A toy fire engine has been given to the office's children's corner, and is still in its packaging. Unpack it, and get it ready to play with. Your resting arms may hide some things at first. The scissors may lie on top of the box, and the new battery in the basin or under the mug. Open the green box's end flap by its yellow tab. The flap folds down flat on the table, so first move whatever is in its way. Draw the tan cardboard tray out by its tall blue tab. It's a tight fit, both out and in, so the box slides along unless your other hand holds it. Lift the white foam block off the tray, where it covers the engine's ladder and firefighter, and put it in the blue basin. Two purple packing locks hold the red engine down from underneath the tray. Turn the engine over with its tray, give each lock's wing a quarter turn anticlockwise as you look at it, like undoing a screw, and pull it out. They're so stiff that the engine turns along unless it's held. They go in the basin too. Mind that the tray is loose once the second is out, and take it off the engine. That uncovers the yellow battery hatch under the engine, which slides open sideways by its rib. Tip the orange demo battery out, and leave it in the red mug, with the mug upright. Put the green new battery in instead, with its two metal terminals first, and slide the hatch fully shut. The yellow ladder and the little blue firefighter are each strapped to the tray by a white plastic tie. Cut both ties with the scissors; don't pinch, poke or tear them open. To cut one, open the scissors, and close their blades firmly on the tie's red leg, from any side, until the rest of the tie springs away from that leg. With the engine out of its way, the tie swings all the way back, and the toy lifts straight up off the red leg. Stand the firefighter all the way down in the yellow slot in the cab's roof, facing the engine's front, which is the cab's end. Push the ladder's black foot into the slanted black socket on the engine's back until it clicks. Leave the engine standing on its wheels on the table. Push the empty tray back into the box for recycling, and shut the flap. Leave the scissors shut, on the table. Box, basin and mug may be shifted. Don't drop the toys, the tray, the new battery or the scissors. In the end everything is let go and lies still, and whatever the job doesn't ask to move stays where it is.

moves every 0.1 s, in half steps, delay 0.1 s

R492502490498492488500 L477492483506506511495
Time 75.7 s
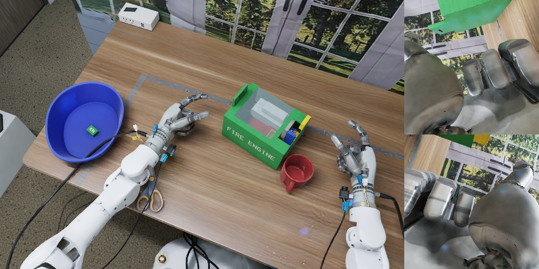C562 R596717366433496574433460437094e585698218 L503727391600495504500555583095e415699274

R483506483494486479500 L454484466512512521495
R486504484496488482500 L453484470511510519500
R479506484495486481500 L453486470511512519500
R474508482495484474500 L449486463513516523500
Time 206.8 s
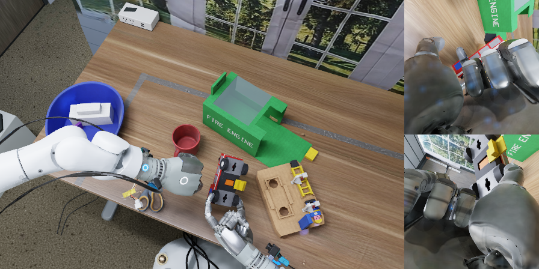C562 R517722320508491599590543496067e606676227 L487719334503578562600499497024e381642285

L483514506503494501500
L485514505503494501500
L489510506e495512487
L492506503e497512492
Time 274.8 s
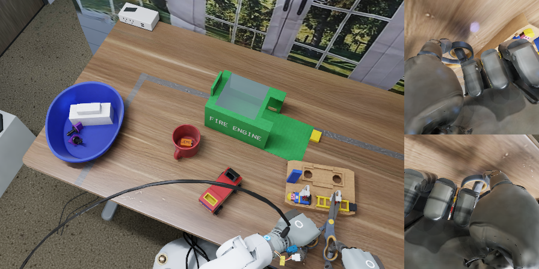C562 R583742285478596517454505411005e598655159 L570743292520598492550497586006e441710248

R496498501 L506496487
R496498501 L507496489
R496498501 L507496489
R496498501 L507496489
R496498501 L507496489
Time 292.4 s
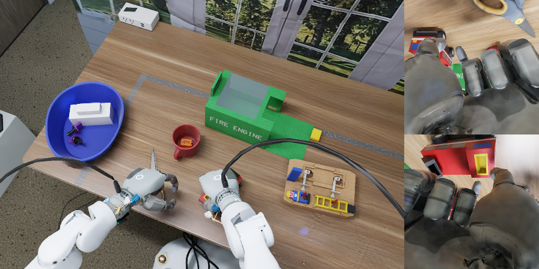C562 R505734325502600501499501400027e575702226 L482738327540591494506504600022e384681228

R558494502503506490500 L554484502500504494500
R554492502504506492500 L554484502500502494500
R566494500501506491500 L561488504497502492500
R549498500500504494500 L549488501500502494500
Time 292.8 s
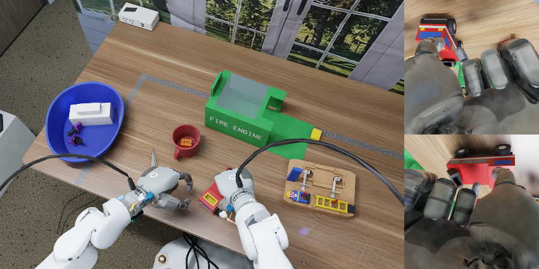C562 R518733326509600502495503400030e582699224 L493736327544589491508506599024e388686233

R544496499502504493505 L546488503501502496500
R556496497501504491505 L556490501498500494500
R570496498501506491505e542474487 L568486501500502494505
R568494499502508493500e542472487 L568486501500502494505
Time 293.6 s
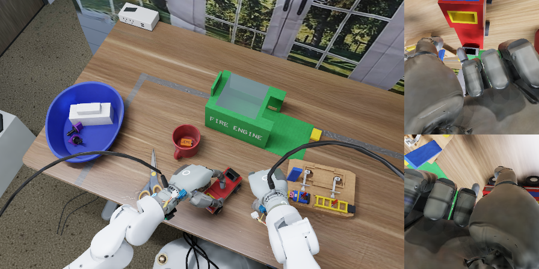C562 R541731325519598503488505401036e594691219 L515733327550586490510506599028e400697241

R561494499501506491500 L564496500498500494505
R563494497499506492500 L564498500500502494505
R563494497500506494500 L565498502500502494500
R563494499501508491500 L563500503500500494500
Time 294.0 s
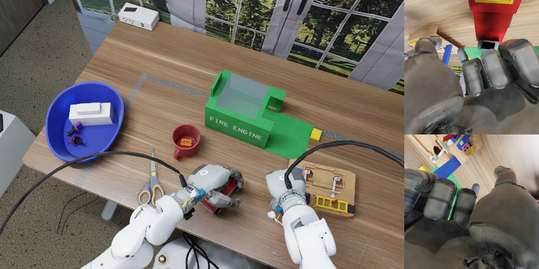C562 R553729325525597502485506401036e599686216 L528733327553584489511506599032e408702244

R563496499501508491500 L563500503500500494500
R561498497499506492500e528466488 L563502503502502493500e539516524
R563500497499506492500e528464490 L561504506502502493500e539514524
R564498500499506492500 L561506504502500493500
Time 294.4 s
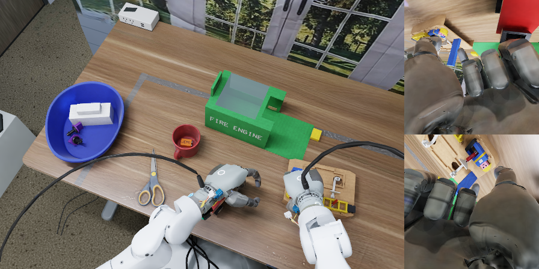C562 R565729325530595501481507402036e604681213 L540733327557581489512505599032e417706247

R563502499497506491500 L563508503504500492500
R566502500499506490500 L563512503504502492500
R563508499497504491500 L561518506504504492500
R565514498496504489500 L558520507505504490500
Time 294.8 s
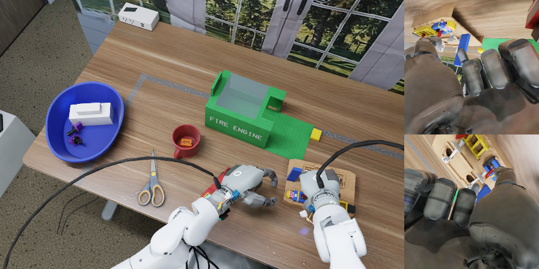C562 R576729324536593499479507403036e607676212 L552735328562578491513501599032e424708250

R542510498497504492500 L536514504504502492500
R535510498498502494500 L525522506504502494500
R535514498496502495500 L527526510506502492500
R542518498495504493500 L526530508504502494500
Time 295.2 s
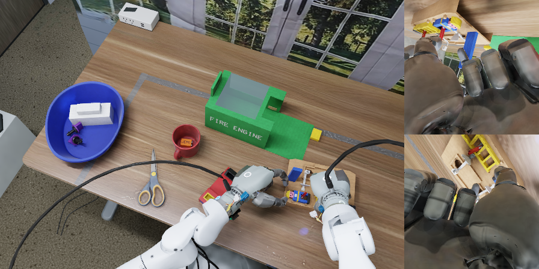C562 R584732324540592496477505403036e608674211 L559738329567574493514497599032e429709252

R525510499 L517518505
R519510500499500496500 L507506502
R519512500499500496500
R520514497496502495500
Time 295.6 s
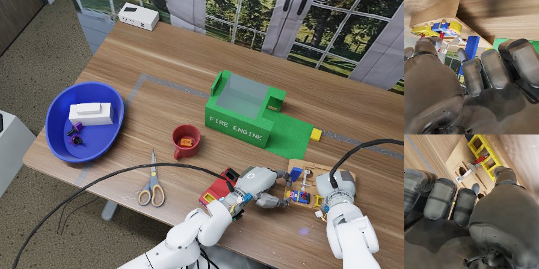C562 R588734324542591494477505403036e609673210 L560740330568573493515496599032e431709253

R516514498
R515512499
R515512499497500497500
R516512496
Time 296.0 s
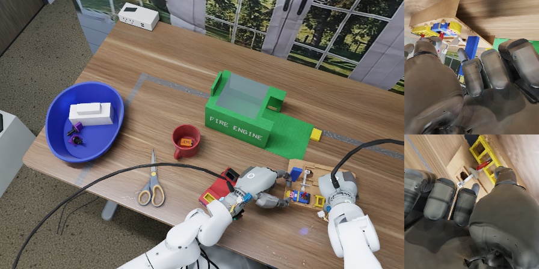C562 R590736324544590493477503403036e609673211 L561740330568573493515496599032e431709253

R512508498
R508504499
R506502498
R504502499
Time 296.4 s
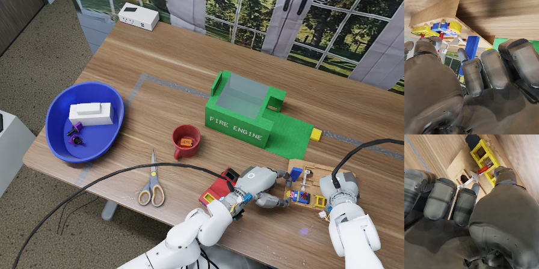C562 R591737324544589492477503403036e609673211 L561740330568573493515496599032e432709254

R504502499
R504502499
R504502499
R504502499
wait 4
L507514502501500497500
L513524502
L513530502
L513522502
L509516501
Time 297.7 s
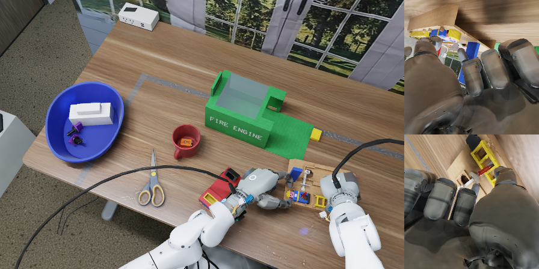C562 R591737324544589492477503403036e609673211 L563745330568573494515495599032e434709255

L508514499
L508514499
L508514499
L506514500
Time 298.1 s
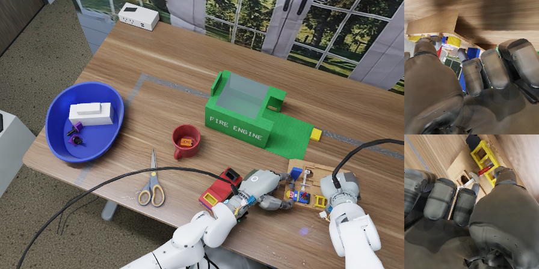C562 R591737324544589492477503403036e609673211 L565748330569572494515495599032e435709255

L504512501
L502512499
L497512499
L497510497
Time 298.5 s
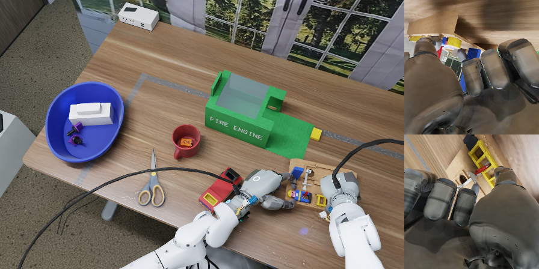C562 R591737324544589492477503403036e609673211 L566747331569572494515494599032e436709256

L497510497
L496510499
L496510499
L496510499
L496510499
L496510499
L496510499
L497508499
L497508499
L497508499
L497508499
L497508499
L497508499
L497508499
L497508499
L497508499
L498504501498500501494
L498502501498498501494
L499500503500498500494
L498498505
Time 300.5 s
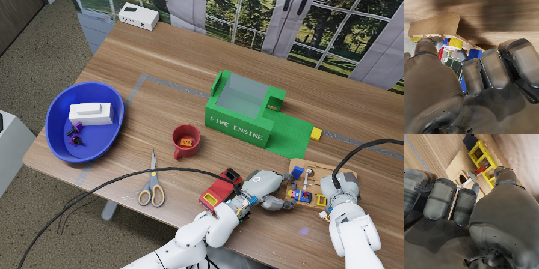C562 R591737324544589492477503403036e609673211 L566748330569572493515495599026e437709256

L497502503
L497508503
L497510503
L497514503
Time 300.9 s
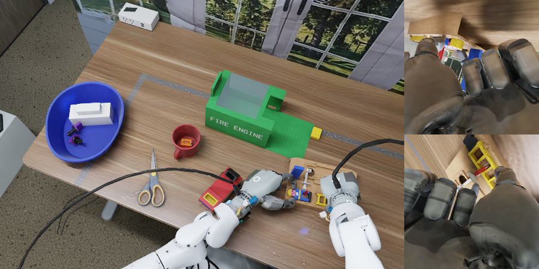C562 R591737324544589492477503403036e609673211 L566747331570571494514494599025e437709256

L496514501
L496512501
L494512500
L494514500
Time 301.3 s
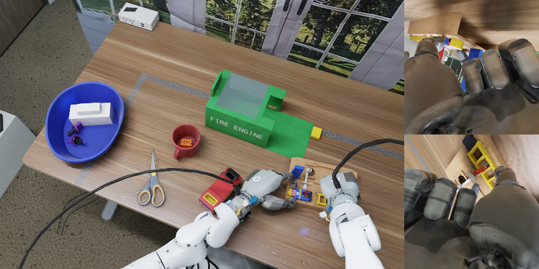C562 R591737324544589492477503403036e609673211 L566747331570571494514494599025e437709256

L496514499
L496512499
L494512500
L494514500
L494514500
L496512499
L496512499
L494514500
L494512500
L498502501
L500492500
L497492503499510503500
L494494506501522502500
L492494513503526501505
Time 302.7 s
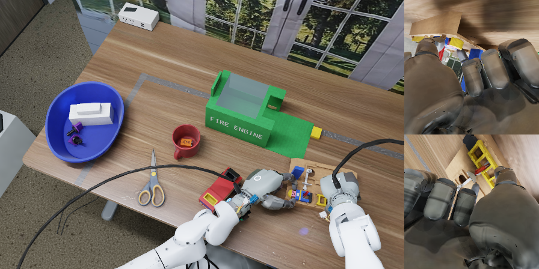C562 R591737324544589492477503403036e609673211 L566747330568572488522496597025e436708259

L492494520503526501505
L495500517502514499500
L499502515
L504502501
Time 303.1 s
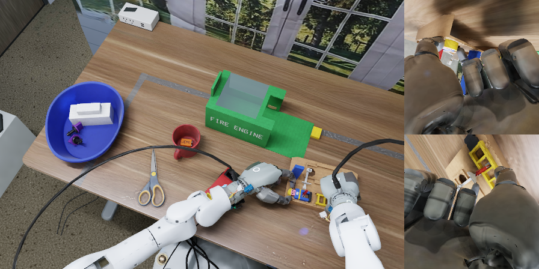C562 R591737324544589492477503403037e609673211 L565749333566572481532495595025e434706267

L506502498
L504502499500502500490
L501502497500502500490
L501500497
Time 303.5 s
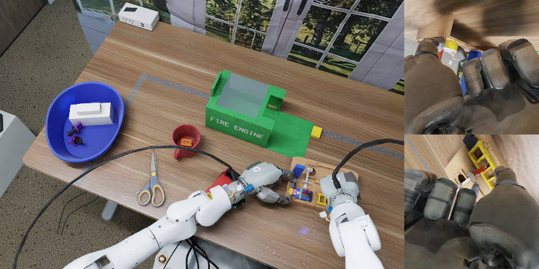C562 R591737324544589492477503403037e609673211 L565749333567572481533495594021e435706268

L501502497
L500502500
L499502498
L496500499
L492500501
L488500502
L486500503
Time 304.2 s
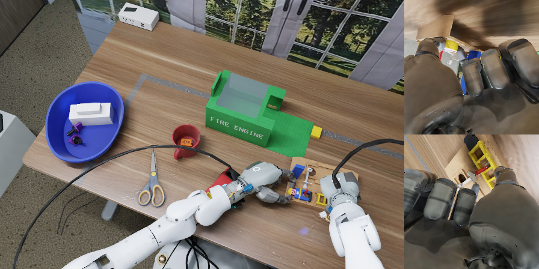C562 R591737324544589492477503403037e609673211 L564749333567572480533495594021e434706268

L490500501501500502511
L494500500501500502511
hold
hold
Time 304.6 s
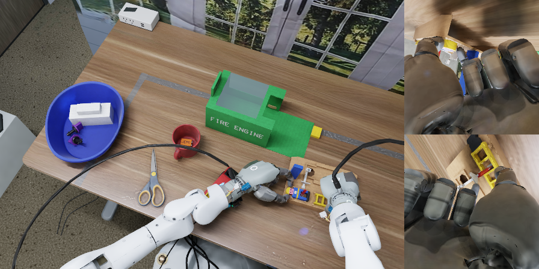C562 R591737324544589492477503403037e609673211 L563749334566572481533495594026e433706268

hold
hold
L503500497500490500500
L508500497500482500500
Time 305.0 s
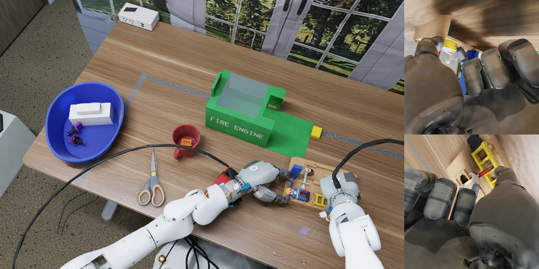C562 R591737324544589492477503403037e609673211 L563749334566573483531495595026e434707266

L511502494499478498500
L512502492499478498500
L509502488497488499500
L505502490
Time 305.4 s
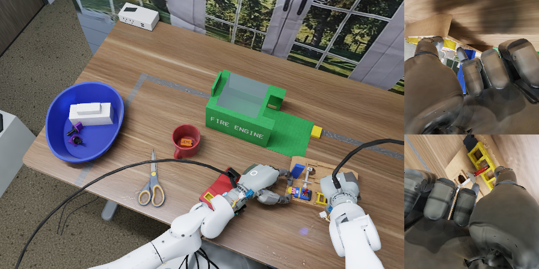C562 R591737324544589492477503403037e609673210 L564749333569572492517494598026e435708260

L502502495
L503502497
L503500497
L503500497
L503502497
L503502497
L503500497
L503500497
L501502497
L501502497
L503500497
R491506505512500504492 L503500497
R481512511524498508492 L503502497
R473520508527498511485 L501502497
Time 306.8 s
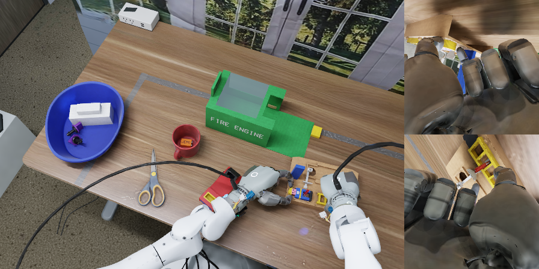C562 R590738326542591501477511403031e608674208 L564749333569572492517495598026e436708259

R472522506526498514488 L501500497
R475520507526498514487 L503500497
R477520506526500512491 L503502497
R482530502518500508500 L501502497
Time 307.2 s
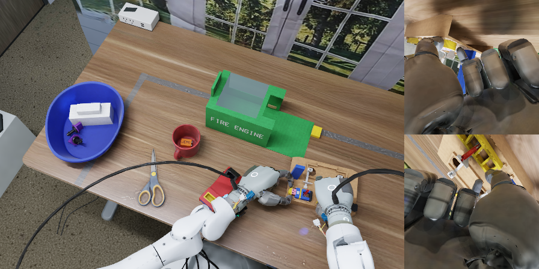C562 R585741328534592520477529407006e606677201 L564749333569572492517495598026e436708259

R481536500508500506500 L501500497
R489532500 L503500497
R494524500 L503502497
R494514502 L501502497
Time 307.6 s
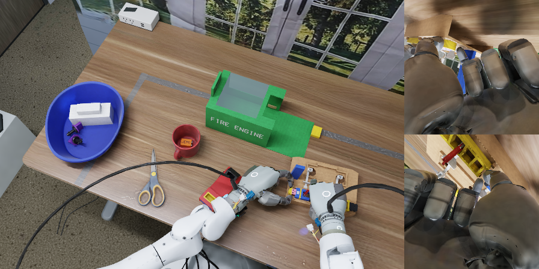C562 R582746329532592524476533408006e603680199 L564749333569572492517495598026e436708259

R488508502 L501500497
R485506501 L503500497
R484502504 L503502497
R488502502 L501500497
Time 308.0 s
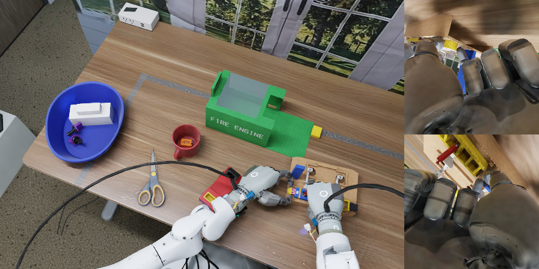C562 R581747329532592524476532409006e602682200 L564749333569572492517495598026e436708259

R492504501 L501500497
R501492497 L503502497
R509478495 L503502497
R523472492487500494510 L501500497
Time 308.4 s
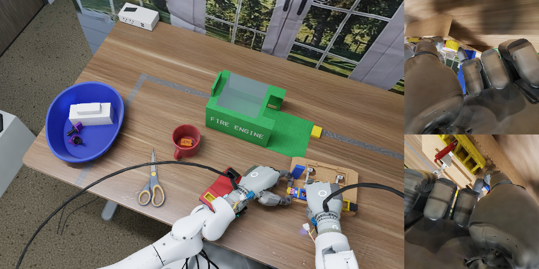C562 R581746329532592523476531408006e603681201 L564749333569572492517495598026e436708259

R531470493476502487510
R532464499476502487518 L503502497
R526466501480502490515 L501502497
R520472501484502491507 L501500497
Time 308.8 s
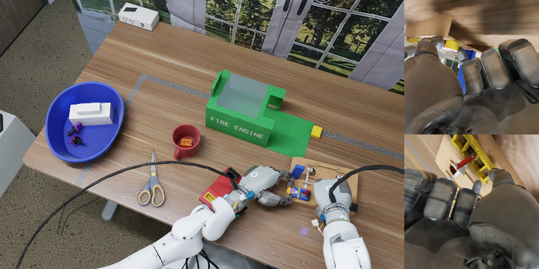C562 R588742326539592505476516404026e606677205 L564749333569572492517495598026e436708259

R510480505492500494500
R506486504493500498514 L503502497
R506490500490500497514 L503500497
R511486502492500494507 L501500497
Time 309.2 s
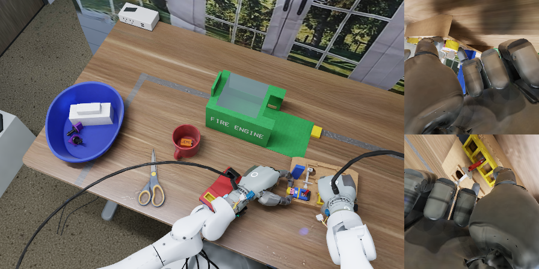C562 R590739325542591498476509403038e608675208 L564749333569572492517495598026e436708259

R511488502492502496500
R511488500492502496500
R509488501492500494500
R505492502
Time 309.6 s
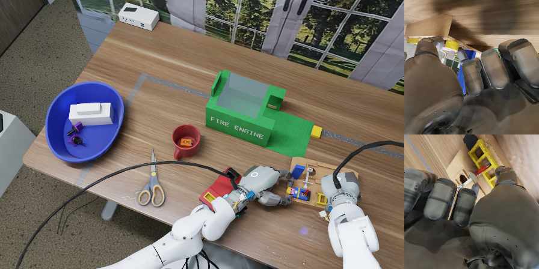C562 R593738324545589492475504403039e608674211 L564749333569572492517495598026e436708259

R499494504
hold
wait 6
L504502499
L506502498500504500500
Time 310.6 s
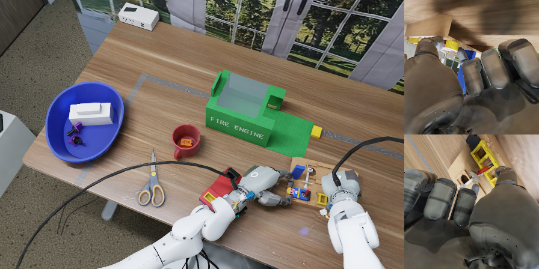C562 R593737325546588492475504403039e608674212 L565749333569572491518495598026e436708259

L506502498500506500494
L503502503503506501494
L500502506503502501477
L497502510501500502479
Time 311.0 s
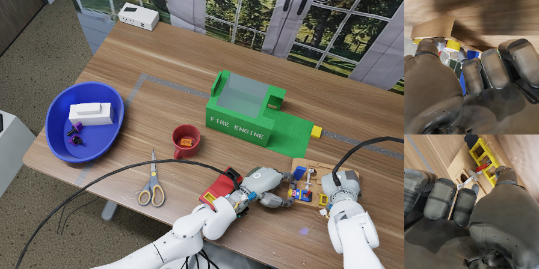C562 R593737325546588492475504403039e608674212 L566749331569572488521495598018e436708260

L495502510501498502486
L495502510503498501486
L495502510503498501486
L495502510
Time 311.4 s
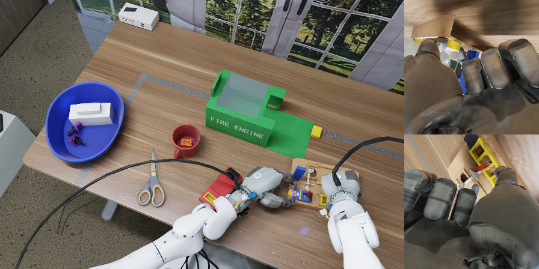C562 R593737325546588492475504403039e608674212 L566749331568572488522495598018e436708260

L495504510
L495504510
L495502510
L495502510
L495504510
L495504510
L495502510
L495502510
L495502510
L495502510
L495504510
L494502508
L496492508
L498480505
L498456505
L498432507
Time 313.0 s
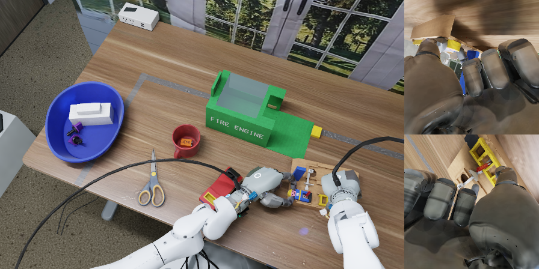C562 R593737325546588492475504403039e608674212 L566748331567574488521497598017e435708260

L501412508
L501408510
L501438508
L501466508
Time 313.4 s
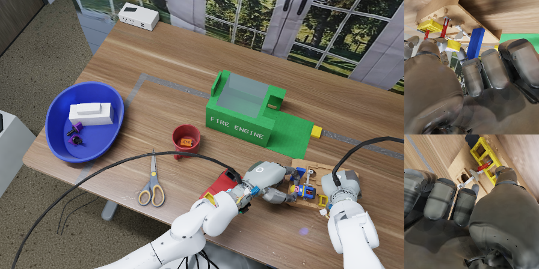C562 R593737325546588492475504403039e608674212 L566734331567573488521496598017e434708259

L498486507
L501486508
L501484508
L501484508
L501484508
L501484508
L501484508
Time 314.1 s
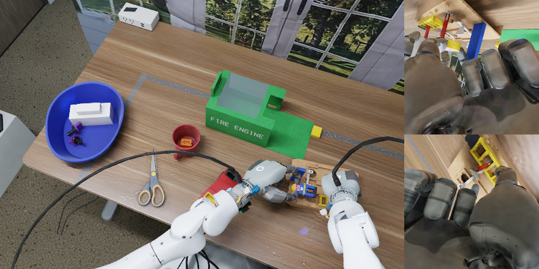C562 R593737325546588492475504403039e608674212 L566734331567573488521496598017e434708259

L500488506
L501492504
L501494504
L501496502
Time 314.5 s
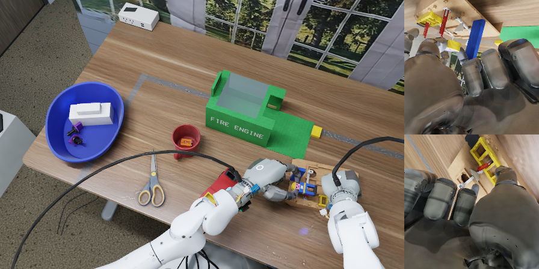C562 R593737325546588492475504403040e608674212 L566733332568573489521495598017e432708259

L501496502
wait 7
R496524499500498500500 L477486495511510502490
R491546499500494500500 L456472490524518506490
R493560492 L438476493526518508490
R501558491 L438484486522518509490
